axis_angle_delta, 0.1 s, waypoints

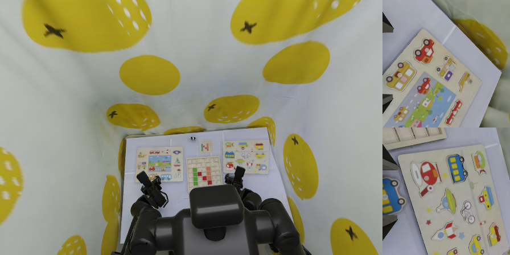R 238 -191 56, 52 -22 -83, -39 -92 0, 59. L 239 306 91, 47 33 -82, 58 -82 0, 79. Camera 51 57 1249, 41 -1 -91, -7 -100 -2

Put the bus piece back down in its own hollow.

right position: -0.1 -1.0 0.0; rotation: -0.07 -0.32 -0.94 1.7; gripper: 6.0
left position: 0.0 0.0 0.0; rotation: 0.66 -0.25 -0.71 0.6; gripper: 8.0
